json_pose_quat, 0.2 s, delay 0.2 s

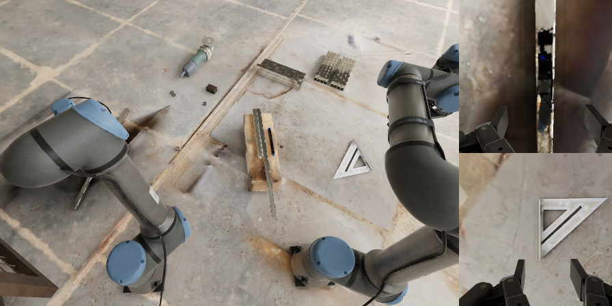R 452 -648 275, 1 -1 -100, -17 98 -1, 49. L 499 583 35, 0 1 -100, -20 -98 -1, 79. Camera -115 11 1007, 53 -2 -85, -3 -100 1
{"right": {"position": [0.452, -0.648, 0.275], "rotation": [0.003, -0.087, 0.996, -0.003], "gripper": 0.049}, "left": {"position": [0.499, 0.583, 0.035], "rotation": [0.003, -0.995, 0.103, 0.001], "gripper": 0.079}}

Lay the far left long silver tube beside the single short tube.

{"right": {"position": [0.451, -0.648, 0.275], "rotation": [0.002, -0.087, 0.996, -0.003]}, "left": {"position": [0.500, 0.582, 0.020], "rotation": [0.002, -0.995, 0.104, 0.002]}}
